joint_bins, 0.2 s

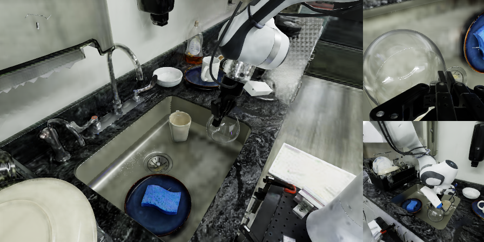R joints -20 1 1 -145 31 137 -34, 426 -77 199, 5 36 -93, 16 92 37, 6. Camera 202 449 673, 44 -62 -65, -79 -61 5

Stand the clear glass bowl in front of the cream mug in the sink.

127 152 131 132 143 145 111 1
